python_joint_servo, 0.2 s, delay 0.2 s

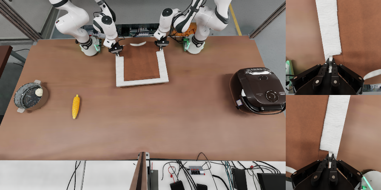R joints 38 -22 36 -168 25 147 34, 117 -224 105, -1 1 -100, 30 -96 -1, 12. L joints -38 -17 -49 -164 -26 150 -61, 55 178 104, 0 0 -100, -3 -100 0, 12. Camera 853 20 1052, -33 -1 -94, 0 100 -1
right.servo_j([0.667, -0.386, 0.631, -2.927, 0.442, 2.564, 0.593])
right.gripper.move(0.012)
left.servo_j([-0.671, -0.301, -0.856, -2.858, -0.449, 2.619, -1.072])
left.gripper.move(0.012)

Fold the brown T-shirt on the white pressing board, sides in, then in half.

right.servo_j([0.657, -0.460, 0.542, -2.788, 0.431, 2.272, 0.607])
right.gripper.move(0.000)
left.servo_j([-0.673, -0.301, -0.854, -2.858, -0.450, 2.620, -1.072])
left.gripper.move(0.000)
